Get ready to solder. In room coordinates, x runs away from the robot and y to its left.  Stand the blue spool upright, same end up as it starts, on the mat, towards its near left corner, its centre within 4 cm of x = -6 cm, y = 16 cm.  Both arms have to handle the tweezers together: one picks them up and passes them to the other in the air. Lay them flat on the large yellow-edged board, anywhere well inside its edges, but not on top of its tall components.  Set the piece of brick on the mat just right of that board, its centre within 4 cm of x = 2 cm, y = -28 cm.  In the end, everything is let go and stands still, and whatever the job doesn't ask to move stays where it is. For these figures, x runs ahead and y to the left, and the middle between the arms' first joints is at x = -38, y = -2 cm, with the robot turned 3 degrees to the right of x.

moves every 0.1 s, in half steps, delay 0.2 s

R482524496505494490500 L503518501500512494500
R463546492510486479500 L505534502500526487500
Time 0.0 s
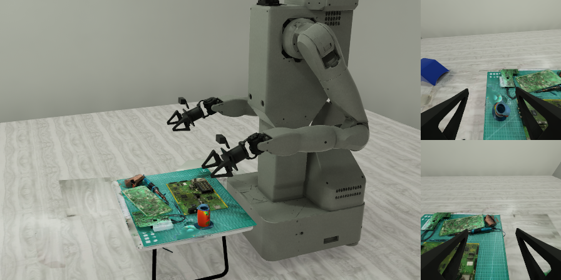C519 R451663754412535468465500594089e602654803 L493667636413537467467505594089e642653693

R460534495509488484500 L508530497498522488500
R453522500509490488500 L509528488496520489500
R454536496508486482500 L507536502500526487500
R464540496508488482500 L504530505502524489500
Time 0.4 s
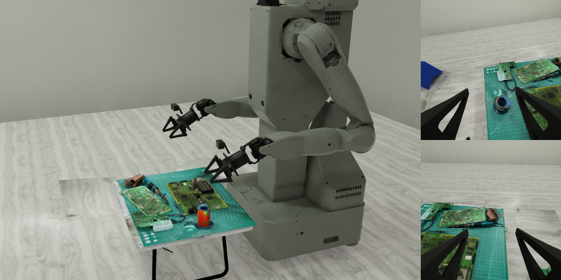C519 R446671752420548463458499591089e592657806 L494673636413544479480508598089e645652683

R455530499510490486500 L506532493497522486500
R451534494511486483500 L504532499499526485500
R462536495509488484500 L503524501498522490500
R455530499510490486500 L504528494498522490500
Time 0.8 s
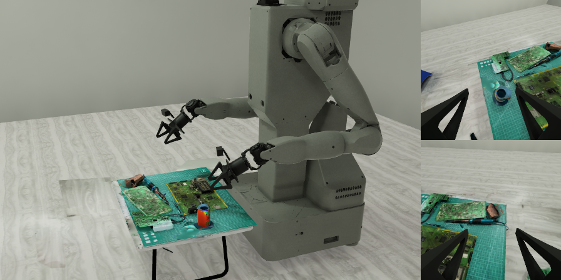C519 R439681750431560460450501587089e579659809 L496681637415552494498508600089e647650671

R452538498510488481500 L505534502500528487500
R465540498508488482500e419492534 L503528503500522489500
R453528500508488486500e411486535 L502524493497522491500
R446534505511486483500 L504532499500528487500
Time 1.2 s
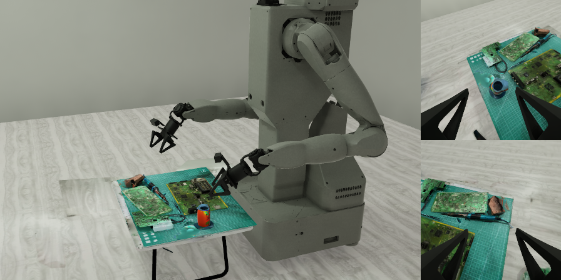C519 R433691747445572458442504582089e563659813 L497688638421560509516507598089e646648657

R456534508511490483500 L503526503500524489500
R452522503510492486500 L502522489497520491500
R454524498508490486500 L501524496498522490500
R460544502512486481500e380442563 L501524504498522490500
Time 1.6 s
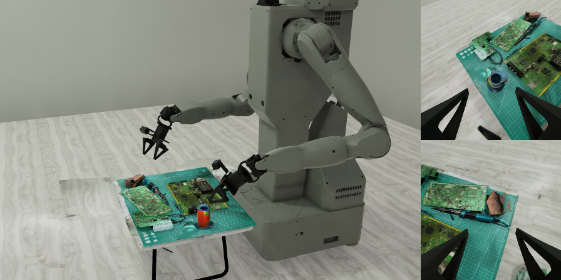C519 R425698747457580458436506577089e545656818 L498695637429567521533506594089e644644645

R454522525512494491500e412454545 L500512494498512494500
R448502527509496497500e429464528 L498508494499510498500
R462506512506496493500 L499510503501512497500
R475512501504496492500 L501514504501512496500
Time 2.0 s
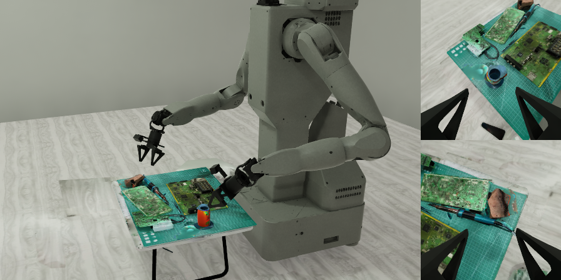C519 R421705746469586459431509572089e529649826 L499699637436571528544504590089e641642636

R482508498502496495500 L500510500499510496500
R482504502503498497500 L497506497499508498500
R488510502502498495500 L499504503499506498500
R484506504503498497500 L499506504501506497500
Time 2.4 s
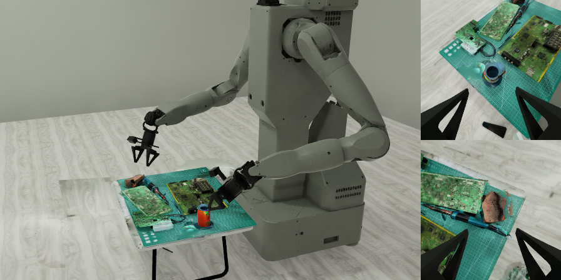C519 R417708745474588461430511570089e520645827 L499702637440573533550502586089e639641633

R481502505503498497500 L500506506501508497500
R482500504e466476511 L498504501501506497500
R487496505e479482512
R487492511 L496498501
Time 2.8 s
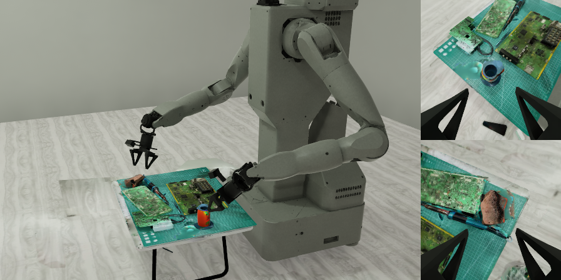C519 R416711744479590462428513569089e515643827 L500703638444575535554501584089e637641630

R490494508 L499498504
R497498503 L500500506
R497498503 L499498504
R497498503
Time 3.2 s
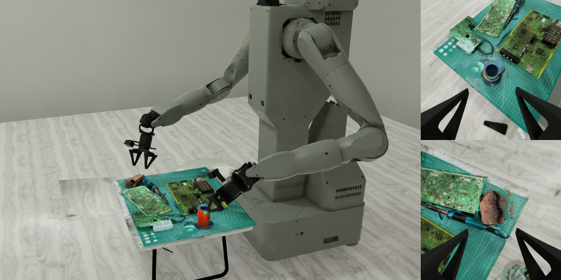C519 R415710745480590462429513569089e513641828 L499703637444575535555501584089e636640630

hold
hold
hold
hold
hold
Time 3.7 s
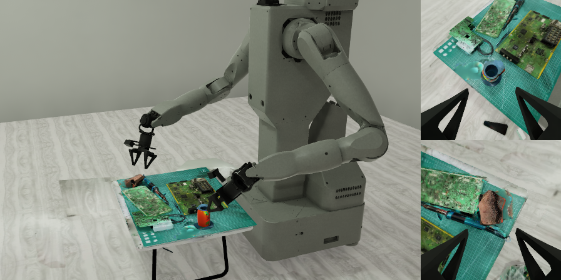C519 R415710745479590462429512569089e513641828 L499703637444575536555501584089e636640630

R492504496509496490495 L488516509500500500494
R486510492518494480495 L476530515500500500494
R472516493523494481500e367400498 L468534516
R452518498524498485500e370408477 L465530515
R451538501521500488500e391428463 L466530512
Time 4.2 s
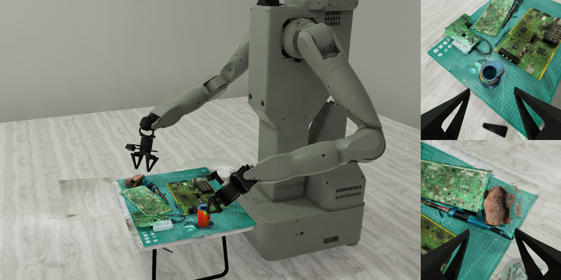C519 R418714743485592464427515567084e507637829 L498707640445575537556500583083e634642631

R460560500516500492500e413448453 L468532512
R465560498511502496500e434464454 L471528513
R469552496508502499500e454480455 L474524510
R476524487e471488468 L481516505
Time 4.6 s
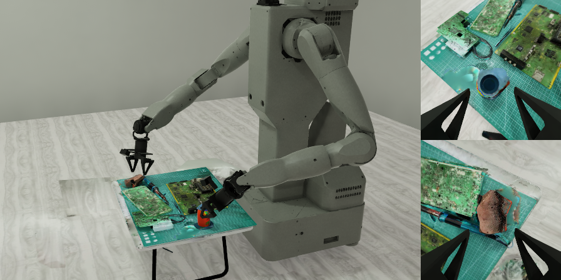C519 R413719743490595472428513568084e495629825 L492714643445575537555500583083e628646634

R484504487 L488510502
R493498492498500501491 L493504498499500503491
R496500495500500500491 L497502497498500501491
R499502503500500500482 L497502497498500501482
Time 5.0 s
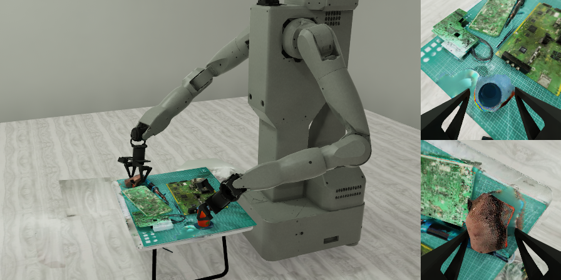C519 R411726741491596474428512568082e490627820 L489717645444575537555500583081e625648635

R498500501500500500482 L497500499498500501482
R498500501502500499482 L499500498498498501482
R498500501502500499491 L500502500500498500482
R496500501500500500491 L500502500500500500482
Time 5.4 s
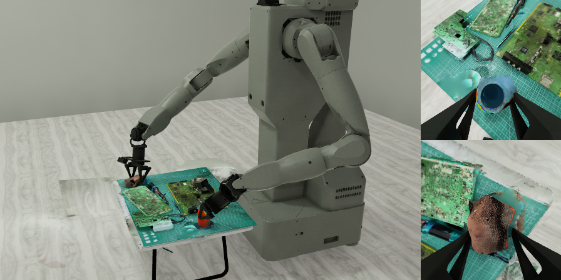C519 R411726740492596473428513568073e490627820 L489717644444574536555501583057e625648635

R495500504501500502491 L497500499500500500491
L500500500500500500491
R498480501 L500488500500500500491
R498462501 L500476500
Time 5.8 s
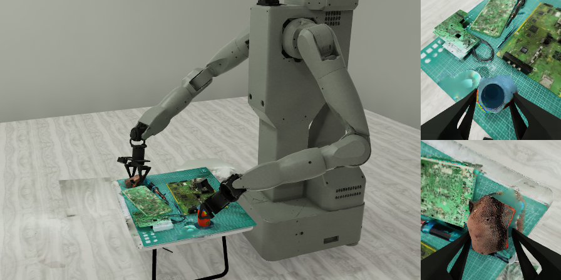C519 R411726740492596473428513568073e490626820 L489717644444574536555501583056e625648636

R500438500 L499462498
R499422496e482458538 L499452498
R497444492e482464526 L501468496
R491466493 L501486496
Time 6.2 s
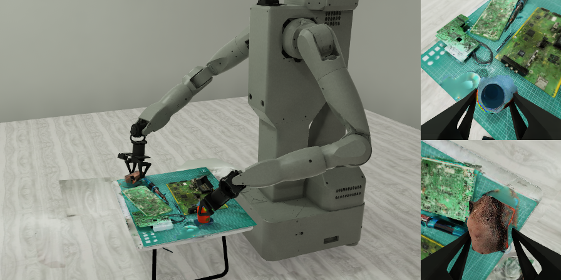C519 R412721742491597476428510569073e490625823 L488714645444574536555501583056e625648635

R489482493
R500492489
R504492488
R504492488
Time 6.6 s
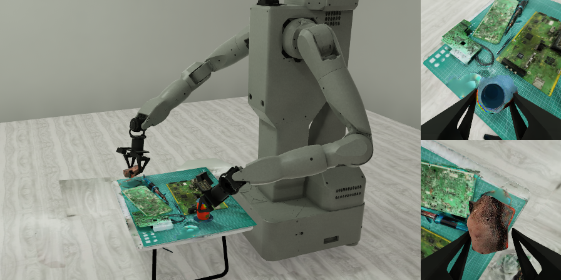C519 R410715744490597476428509569073e488621826 L488710645444574536555502583056e626647634

R502492489
R499494492
R499496496
R499496496
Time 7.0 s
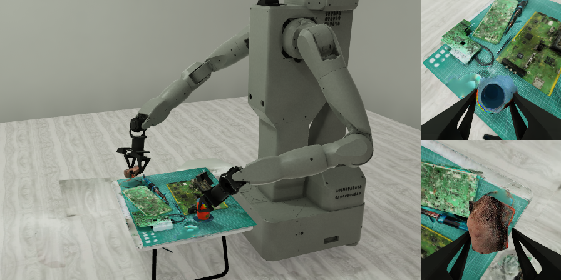C519 R411715743491596475428511569073e488621826 L488710645444574536555501583056e626647634

R497498499
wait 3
R526498512500488500490 L515498512
R554498525500474500490 L532498522500502500490
R560496531499474498490 L539502524
R552500549504476501490 L543506525499504498490
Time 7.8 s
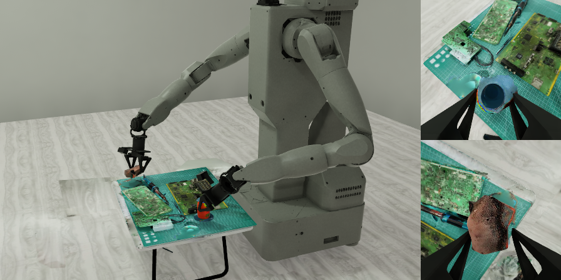C519 R414714741493596472424512564073e488619828 L489709646443574536556502583056e627647634

R550496548503474503490e498450554 L541502523
R549492535501476502490e494450547 L535498519
R547484530501474502490 L535500519498502501490
R546484532499472504490 L541500523500504500490
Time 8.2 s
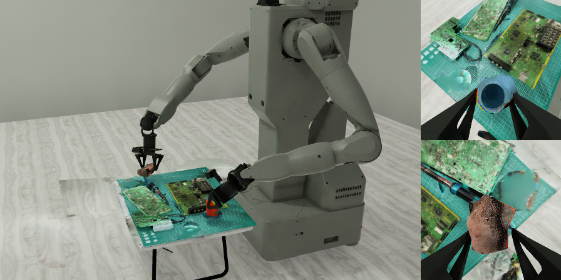C519 R428715748499596473413513548073e489613838 L498709651445575538557500582056e634644635

R548488527498476501490 L535500521
R559496532499476498490 L535500519498502501490
R562500541503472501490 L541502523498504501490
R555498535503476501490 L536498523
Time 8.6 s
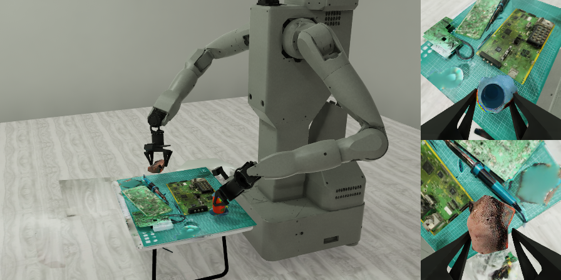C519 R438713752504596472406513530073e490606845 L504709655446575539559501581056e640642636

R553496534502476499490 L537500520
R557494534500472500490 L538500522498502501490
R555494529500474500490 L536500523
R552510530500478500490 L530510519500504500490
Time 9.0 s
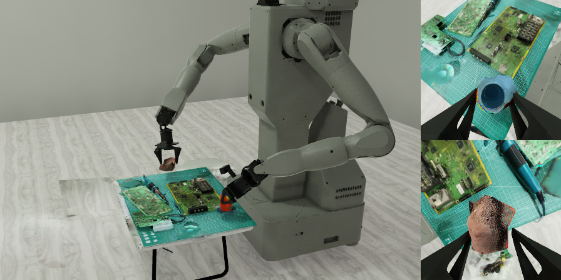C519 R450712759509596474401512512073e492601852 L512708660447575540560501580056e646639637

R545526530501480502490e528512519 L526518514
R541528525502482499490e529520515 L521518510
R533536515501490497490 L511520507
R535548515502498495490 L504520505
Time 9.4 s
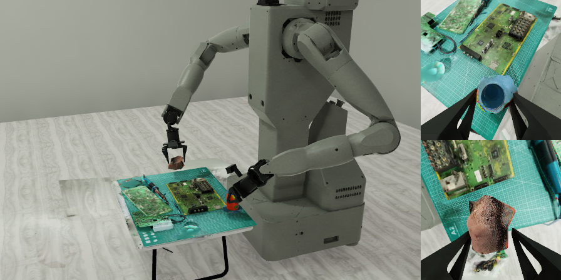C519 R457713763511596475401511495073e495599855 L518710663448575541562500579056e651637638

R521542510 L498518501
R508532504 L496514499
R501520497 L496510501
R502518499e509520497 L497508503
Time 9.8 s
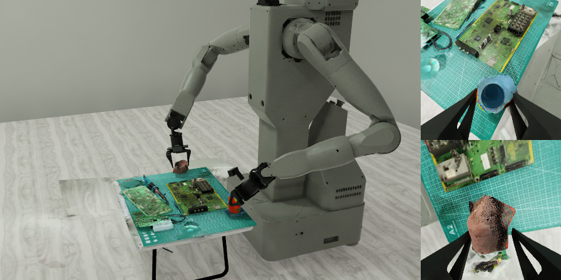C519 R462720766514596477401513493073e497603855 L520714663448575541562500579056e651637638

R508518504e513518500 L496506501
R511522507 L496510501
R523530511 L496514501
R510522505 L497514503
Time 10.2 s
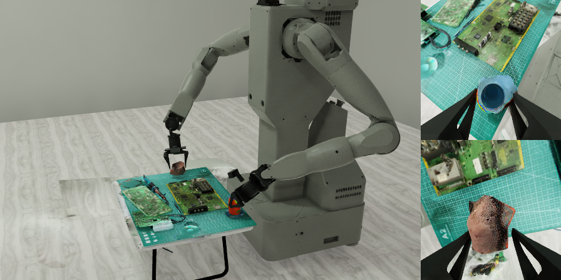C519 R459721764512596475401511493073e498605854 L520715663448575541562500579056e651637639

R508514504502500499518 L497508503499500503524
R503506503500500500518 L498504501499500503524
R504506505500500500513 L498502501500500500517
R507508508
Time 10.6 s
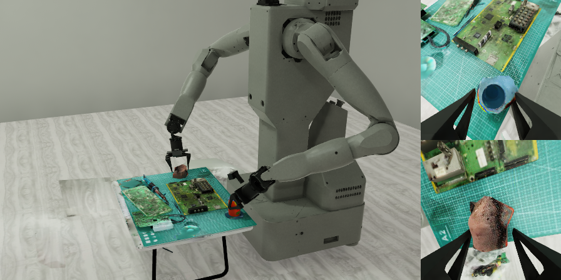C519 R461724765513596476401512493082e498607854 L519717663448575541562501578070e650638639

R510510509
R510510511
R507508508
R505506507
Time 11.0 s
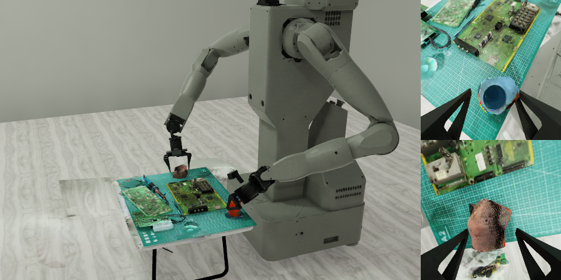C519 R461724764513596475401512493088e498607854 L519717664447575541562501578079e650638639

R503504503
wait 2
R491456512 L512476491
R480412522 L523452481
R476408492494498500500 L528436477
